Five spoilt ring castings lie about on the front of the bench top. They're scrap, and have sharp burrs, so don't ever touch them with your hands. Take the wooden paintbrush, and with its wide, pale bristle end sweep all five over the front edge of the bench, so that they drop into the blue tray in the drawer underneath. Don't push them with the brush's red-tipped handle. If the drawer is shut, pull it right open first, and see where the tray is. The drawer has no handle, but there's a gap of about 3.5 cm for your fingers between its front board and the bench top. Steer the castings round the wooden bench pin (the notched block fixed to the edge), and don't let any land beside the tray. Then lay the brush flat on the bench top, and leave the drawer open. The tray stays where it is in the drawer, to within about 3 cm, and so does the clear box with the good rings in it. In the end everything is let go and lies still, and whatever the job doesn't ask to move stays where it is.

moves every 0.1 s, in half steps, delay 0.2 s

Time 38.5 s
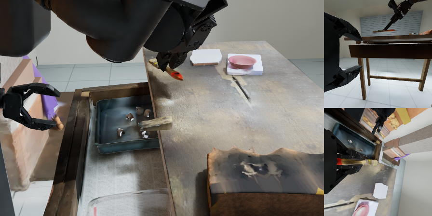C526 R507592505476572565593499535018e489531387 L427632523597523512478597497093e375534536

R529524493505504504490
R522524494503504503490
R518518497504504501490
R511510499
R505512497
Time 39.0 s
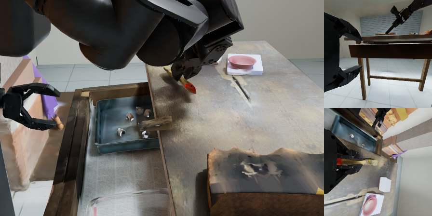C526 R513597503477569569595500532018e487533386 L427632523597523512478597497093e375534536

R504512499
R502514499
R501516498
R498518499
R498516499
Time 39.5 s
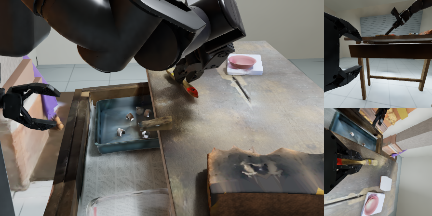C526 R514599503477568569595499531018e486535387 L427632523597523512478597497093e375534536

R498510499
R501506498
hold
hold
hold
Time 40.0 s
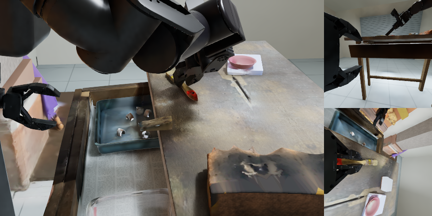C526 R514601503477568569595500532018e486535387 L427632523597523512478597497093e375534536

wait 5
R498500499500500500522
R498500499500500500522
R500500500500500500519
R500500500500500500507
hold
hold
hold
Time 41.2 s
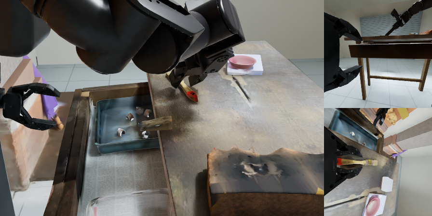C526 R514601503477568569595500532038e486535387 L427632523597523512478597497093e375534536

hold
R502472494500500500517
R503444490500500500517
R506426487501502498513
R504424485
R482438481499508498537
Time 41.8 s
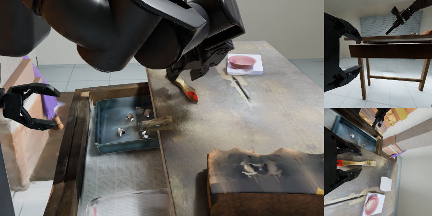C526 R513592501477569569595501531054e486533382 L427632523597523512478597497093e375534536

R465452476497514497537
R445462473496516499528
R441470471494516500511e465520468
R439472473494516500500e463528475
R440470477496518499500
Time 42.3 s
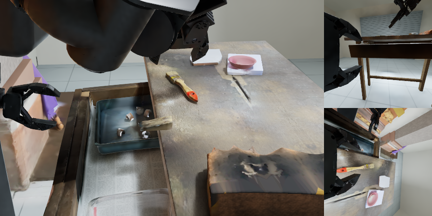C526 R504583494486573567598501519091e483531375 L427632523597523512478597497093e375534536

R462480486500510500500
R466482489500508500500
R467484483496512499500
R460480487498510499500
R479486494
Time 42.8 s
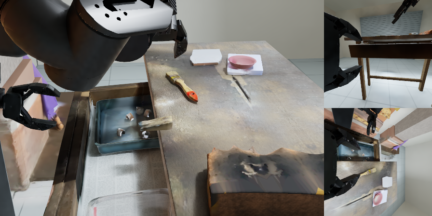C526 R494579489495575566600500507091e477537372 L427632523597523512478597497093e375534536

R483490495500504500500
R484490491498506499500
R479488494e496504501
R484490498502504501500e499500498
R493492494
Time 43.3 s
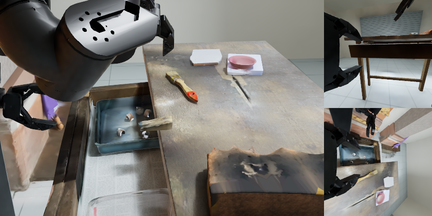C526 R487576487498576565600500502091e473541373 L427632523597523512478597497093e375534536

R493492494498504499500
R491494493
R490492499500504500500e502498499
R492494498e506492493
R503496497
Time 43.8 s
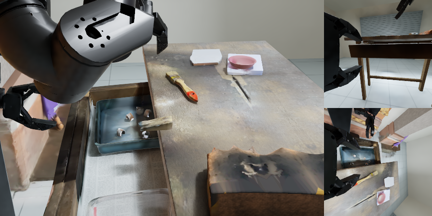C526 R484575486501577564600500499091e473541374 L427632523597523512478597497093e375534536

R505498497
R504498499
R504498501
hold
R504498499
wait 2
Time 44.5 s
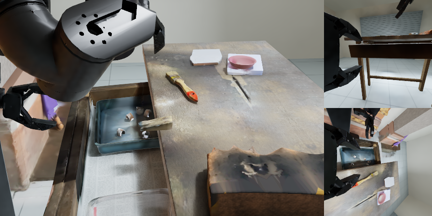C526 R485575486501577564600500498091e473541373 L427632523597523512478597497093e375534536

hold
hold
hold
hold
hold
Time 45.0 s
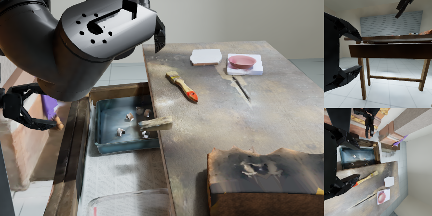C526 R485574486502577564600500498091e474541373 L427632523597523512478597497093e375534536

hold
hold
hold
hold
hold
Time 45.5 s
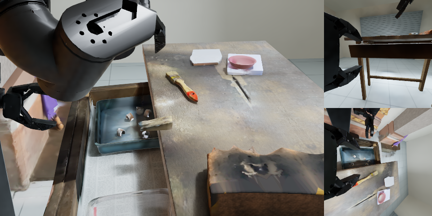C526 R485574486502577564600500498091e474541373 L427632523597523512478597497093e375534536

hold
hold
hold
hold
hold
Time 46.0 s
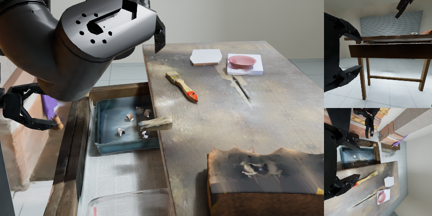C526 R485574486502577564600500498091e474541373 L427632523597523512478597497093e375534536

done
